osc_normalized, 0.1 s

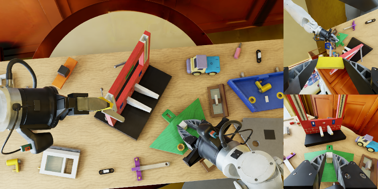R 293 -120 123, 62 49 -61, 61 -79 0, 16. L 317 84 343, 7 -81 -58, 17 58 -79, 68. Camera 110 14 1064, 29 -4 -96, -12 -99 0

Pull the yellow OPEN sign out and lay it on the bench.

[0.002, 0.010, -0.002, 0.000, 0.000, 0.000, 1.00, -0.039, 0.023, -0.153, -0.047, 0.225, 0.171, 0.32]
